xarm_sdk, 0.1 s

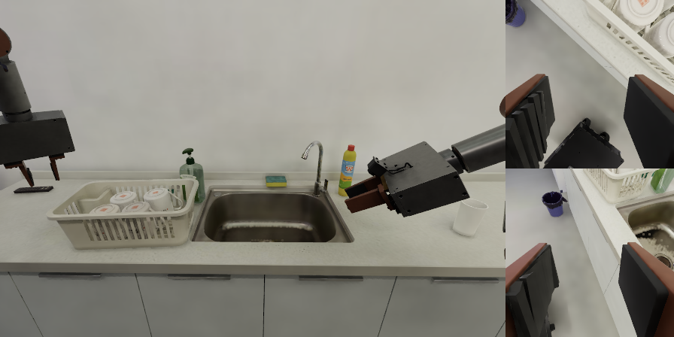R 524 -189 334, 28 77 -57, 94 -34 0, 37. L 646 484 326, 19 15 -97, 64 -76 0, 38. Base. Head 0 23. Camera 137 2 560, 92 -1 -39, -1 -100 0
right.set_servo_cartesian([524.1, -189.1, 333.8, -179.9, -55.1, 70.2])
right.set_gripper_position(433)
left.set_servo_cartesian([646.2, 484.1, 325.9, 179.8, -14.0, 40.2])
left.set_gripper_position(451)
base.move(0.0, 0.0, 0.0)
head.move(0.0, 22.6)

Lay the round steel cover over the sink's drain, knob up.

right.set_servo_cartesian([524.2, -189.1, 333.9, -179.9, -55.2, 70.3])
right.set_gripper_position(420)
left.set_servo_cartesian([646.1, 484.1, 325.6, 179.7, -14.1, 40.3])
left.set_gripper_position(432)
base.move(9.7, -2.9, 0.0)
